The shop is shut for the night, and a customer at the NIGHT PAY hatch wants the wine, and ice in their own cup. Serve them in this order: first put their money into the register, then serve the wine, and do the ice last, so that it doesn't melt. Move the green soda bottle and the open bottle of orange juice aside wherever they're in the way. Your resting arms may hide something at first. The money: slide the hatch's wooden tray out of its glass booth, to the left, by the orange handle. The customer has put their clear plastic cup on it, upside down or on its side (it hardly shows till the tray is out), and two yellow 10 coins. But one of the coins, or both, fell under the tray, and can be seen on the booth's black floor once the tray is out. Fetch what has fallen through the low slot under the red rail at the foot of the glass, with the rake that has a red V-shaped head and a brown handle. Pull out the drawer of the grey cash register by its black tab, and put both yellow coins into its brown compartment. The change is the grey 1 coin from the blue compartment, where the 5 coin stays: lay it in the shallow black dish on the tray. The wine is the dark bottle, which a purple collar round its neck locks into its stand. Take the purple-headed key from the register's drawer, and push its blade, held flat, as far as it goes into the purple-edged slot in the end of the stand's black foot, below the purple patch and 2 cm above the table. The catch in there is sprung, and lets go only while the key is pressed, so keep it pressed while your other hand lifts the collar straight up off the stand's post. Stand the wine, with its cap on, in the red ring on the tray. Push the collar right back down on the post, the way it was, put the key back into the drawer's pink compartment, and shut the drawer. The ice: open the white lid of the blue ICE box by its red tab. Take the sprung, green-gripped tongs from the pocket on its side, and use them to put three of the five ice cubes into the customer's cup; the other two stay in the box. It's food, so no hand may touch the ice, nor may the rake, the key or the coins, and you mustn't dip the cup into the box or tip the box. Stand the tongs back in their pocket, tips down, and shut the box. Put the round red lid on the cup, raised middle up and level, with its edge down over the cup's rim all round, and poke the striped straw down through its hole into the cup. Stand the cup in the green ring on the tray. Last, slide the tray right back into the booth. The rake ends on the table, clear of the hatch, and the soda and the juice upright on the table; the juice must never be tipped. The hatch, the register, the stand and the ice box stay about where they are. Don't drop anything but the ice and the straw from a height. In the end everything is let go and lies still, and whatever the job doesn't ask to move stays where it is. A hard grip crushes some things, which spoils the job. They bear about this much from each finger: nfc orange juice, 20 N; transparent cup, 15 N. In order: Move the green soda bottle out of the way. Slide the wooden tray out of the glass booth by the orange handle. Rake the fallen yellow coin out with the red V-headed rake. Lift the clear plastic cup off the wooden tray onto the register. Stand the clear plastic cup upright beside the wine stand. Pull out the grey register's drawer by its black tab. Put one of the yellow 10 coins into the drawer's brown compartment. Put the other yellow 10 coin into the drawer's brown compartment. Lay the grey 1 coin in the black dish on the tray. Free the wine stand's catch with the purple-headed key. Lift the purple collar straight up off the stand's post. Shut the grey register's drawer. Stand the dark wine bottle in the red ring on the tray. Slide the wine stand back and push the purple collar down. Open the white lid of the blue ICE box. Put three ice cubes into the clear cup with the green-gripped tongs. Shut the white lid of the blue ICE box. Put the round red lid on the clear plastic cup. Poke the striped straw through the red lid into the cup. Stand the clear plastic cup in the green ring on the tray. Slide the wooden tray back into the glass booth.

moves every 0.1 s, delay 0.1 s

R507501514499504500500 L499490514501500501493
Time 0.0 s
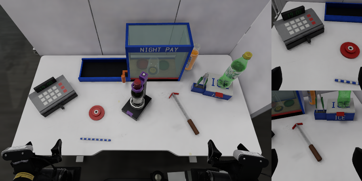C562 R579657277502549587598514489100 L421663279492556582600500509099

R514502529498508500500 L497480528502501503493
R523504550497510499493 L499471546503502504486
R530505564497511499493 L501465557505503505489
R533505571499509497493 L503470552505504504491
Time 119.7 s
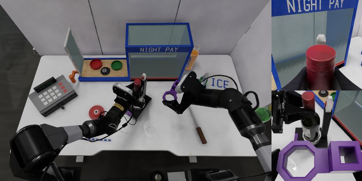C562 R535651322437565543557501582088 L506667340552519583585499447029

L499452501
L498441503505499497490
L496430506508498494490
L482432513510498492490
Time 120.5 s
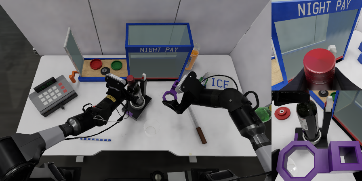C562 R535651322437565543557501582088 L499660342553532579584490447029

L444456552518481502490
L440456561520477506490
L436456566520475508490
L434456567520473510490
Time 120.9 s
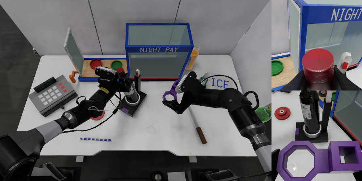C562 R535651322437565543557501582088 L489660352542533584591484461030

L432456566520472510490
L430455565519472511490
L428455563518471511490
L427454561517471511490
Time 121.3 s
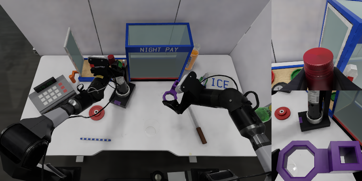C562 R535651322437565543557501582088 L477660369522533592597486482030

L425453561517470514490
L422451561516470518490
L417448559515469520490
L415450553514470521490
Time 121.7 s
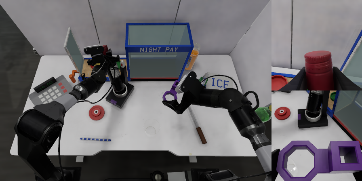C562 R535651322437565543557501582088 L467661387502532595598483504030

L416462546511471518490
L446479527508480507480
L481487511507491501480
L497483503507497502480
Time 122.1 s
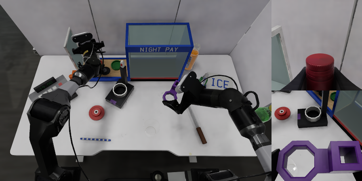C562 R535651322437565543557501582088 L443659402471525593595498530028

L498481502506499502490
L499481502505499502490
L499481501505499502490
L499481501505499502490
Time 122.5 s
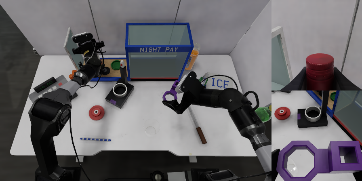C562 R535651322437565543557501582088 L443659402470523593595498531028

L499482501505499502490
L499482501504499502490
L498483501504499501490
L498485501504500501490
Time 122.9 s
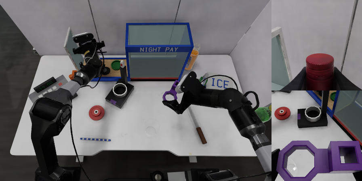C562 R535651322437565543557501582088 L443659402470522593595499531028

L498485500504500500490
L498486500503500500490
L498488499
L498489499
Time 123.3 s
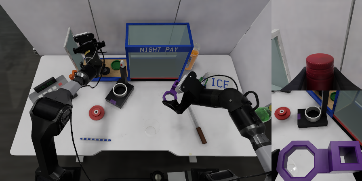C562 R535651322437565543557501582088 L444659403470521593595500530028

L498491499
L499493499
L499497500
hold
